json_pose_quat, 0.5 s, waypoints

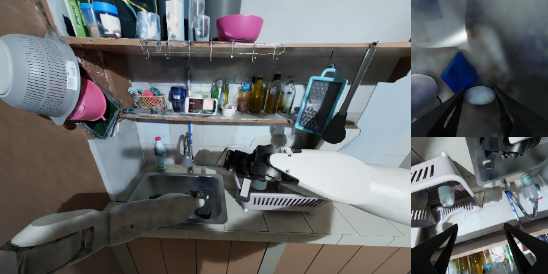R 567 -66 418, 76 6 -64, 14 95 26, 89. L 665 65 29, 39 -18 -90, -43 -90 -1, 58. Base. Camera 145 59 742, 90 0 -44, 1 -100 1
{"right": {"position": [0.567, -0.066, 0.418], "rotation": [0.412, 0.120, 0.899, 0.090], "gripper": 0.089}, "left": {"position": [0.665, 0.065, 0.029], "rotation": [0.046, 0.950, -0.218, 0.217], "gripper": 0.058}, "base": [0.000, 0.000, 0.000]}

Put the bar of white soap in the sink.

{"right": {"position": [0.567, -0.065, 0.418], "gripper": 0.090}, "left": {"position": [0.663, 0.064, 0.024], "rotation": [0.046, 0.951, -0.218, 0.215], "gripper": 0.070}, "base": [0.000, 0.000, 0.001]}
